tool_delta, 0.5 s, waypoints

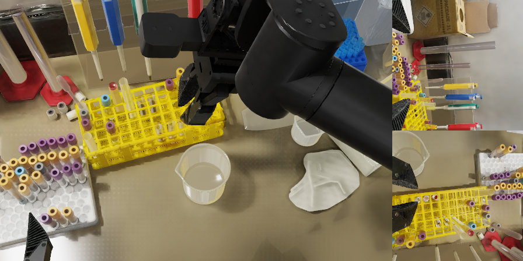R -17 692 357, -35 93 -4, -16 -2 99, 22. L -262 614 179, -4 23 97, 100 4 3, 95. Camera 833, 0 91 42, 100 0 0

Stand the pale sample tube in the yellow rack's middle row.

R507504508503498497499
